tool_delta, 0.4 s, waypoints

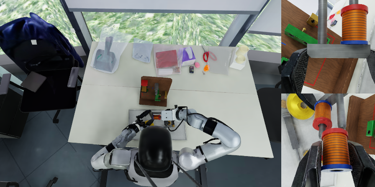R 132 866 266, -49 83 26, -4 -32 95, 29. L 54 912 275, 75 8 66, 34 81 -48, 64. Camera 1038, -1 91 41, 100 1 0

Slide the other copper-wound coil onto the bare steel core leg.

R500510497497500501485 L500500500500500500486
